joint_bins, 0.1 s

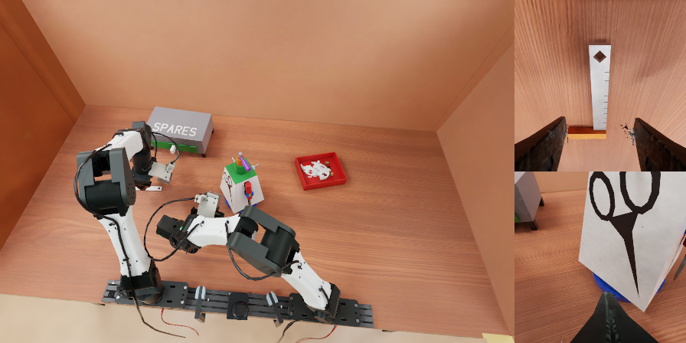R joints 73 126 83 -39 65 81, 274 99 88, 88 -23 -43, -25 -97 1, 0. L joints 13 117 82 -53 -13 101, 360 381 54, -3 23 -97, -100 -6 2, 56. Camera -132 -47 920, 55 3 -83, 9 -100 2

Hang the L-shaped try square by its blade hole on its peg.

128 128 128 128 128 128 0 129 131 126 133 128 128 150
